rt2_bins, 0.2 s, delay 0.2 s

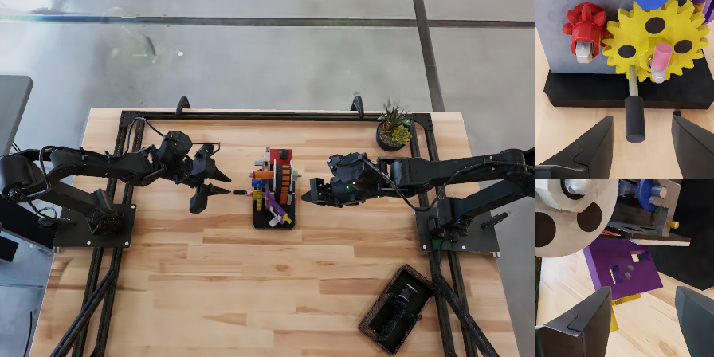R 29 -84 172, 8 73 -68, 20 -68 -71, 33. L 96 134 93, -5 -84 -53, -100 2 5, 29. Camera -300 14 1030, 41 1 -91, 1 -100 0

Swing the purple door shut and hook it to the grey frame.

0 126 129 128 123 119 128 148 127 131 122 125 125 129 160
